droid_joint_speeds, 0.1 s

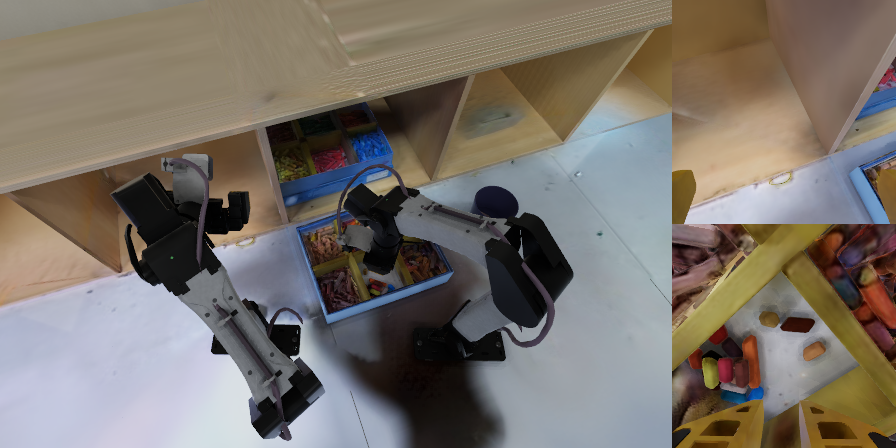R joints 45 86 56 -59 0 -25, 172 -52 80, 1 2 -100, 94 -33 0, 17. L joints 41 40 66 -66 33 26, 192 279 319, 84 2 -55, 2 -100 -2, 94. Camera -177 30 872, 49 3 -87, 3 -100 -2

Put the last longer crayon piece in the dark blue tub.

[-0.02, -0.01, -0.04, 0.01, 0.00, -0.02, 0.82, 0.00, 0.00, 0.00, 0.00, 0.00, 0.00, 0.00]
